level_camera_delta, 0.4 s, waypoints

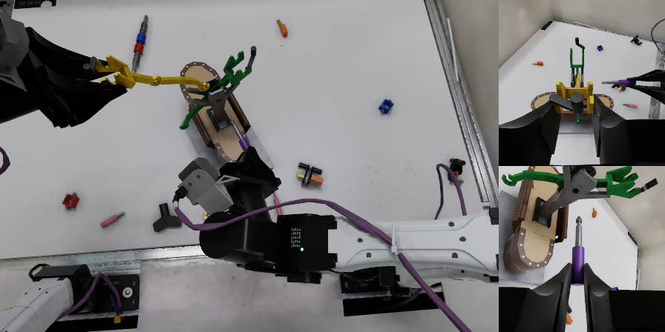R -13 592 231, -27 20 94, 64 -69 33, 13. L -194 438 285, 90 5 44, 44 0 -90, 35. Camera 804, -1 94 33, 100 1 0

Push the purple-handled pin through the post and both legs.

R484502514501498500487 L500506504501498501465
